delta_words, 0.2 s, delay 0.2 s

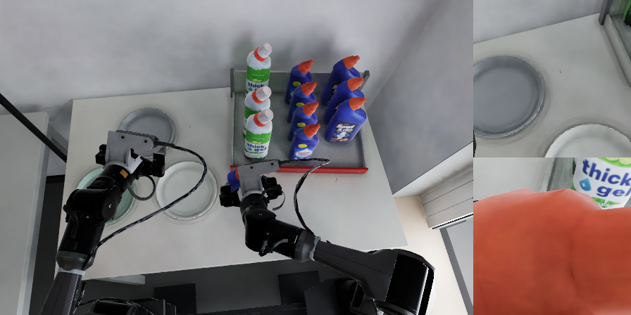R 25 803 264, -12 76 64, 98 0 18, 87. L -214 698 315, 15 61 77, 98 0 -19, 92. Camera 974, 0 92 39, 100 0 0

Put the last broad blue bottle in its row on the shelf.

R left 1 up 8 away 3 tipaway 2 close 22 L right 0 tipaway 0 open 1
